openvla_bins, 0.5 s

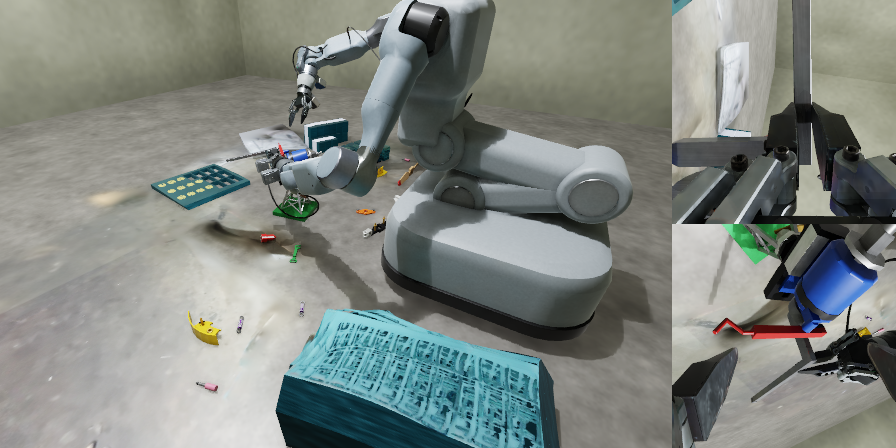R -166 -415 1428, -22 97 -12, 67 6 -74, 81. L -267 -278 1336, -46 -44 77, -14 -82 -55, 10. Camera 770, 1 -84 -54

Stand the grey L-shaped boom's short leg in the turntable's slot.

128 128 128 128 128 128 205 130 135 136 131 129 127 0
